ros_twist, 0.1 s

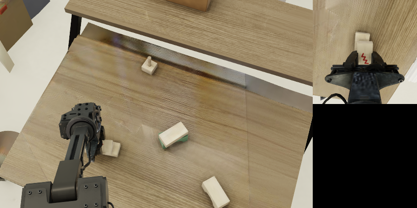R 248 127 42, -2 -2 -100, -96 -27 2, 29. Camera 4 -102 847, 42 16 -89, 36 -93 0

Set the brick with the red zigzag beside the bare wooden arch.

twist: {linear: {x: -0.038, y: -0.219, z: -0.020}, angular: {x: 0.09, y: 0.01, z: -1.24}}
gripper: {position: 0.016}
